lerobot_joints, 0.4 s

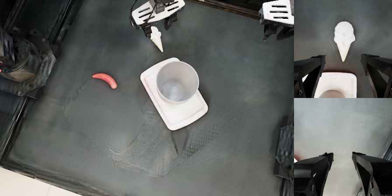R joints -49 -1 16 0 73 26, 253 -239 164, 0 0 -100, 27 -96 0, 30. L joints 32 24 1 0 65 -104, 224 80 72, 0 0 -100, 69 -72 0, 56. Camera -151 -5 734, 23 7 -97, 30 -95 0
{"right_j1.pos": -48.9, "right_j2.pos": -1.0, "right_j3.pos": 16.1, "right_j4.pos": 0.4, "right_j5.pos": 73.2, "right_j6.pos": 25.5, "right_grip.pos": 49, "left_j1.pos": 31.6, "left_j2.pos": 24.0, "left_j3.pos": 0.6, "left_j4.pos": 0.3, "left_j5.pos": 64.9, "left_j6.pos": -103.6, "left_grip.pos": 91}

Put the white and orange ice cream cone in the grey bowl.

{"right_j1.pos": -48.9, "right_j2.pos": -1.0, "right_j3.pos": 16.1, "right_j4.pos": 0.4, "right_j5.pos": 73.2, "right_j6.pos": 25.5, "right_grip.pos": 49, "left_j1.pos": 31.3, "left_j2.pos": 28.5, "left_j3.pos": 3.8, "left_j4.pos": 0.5, "left_j5.pos": 57.2, "left_j6.pos": -104.0, "left_grip.pos": 92}
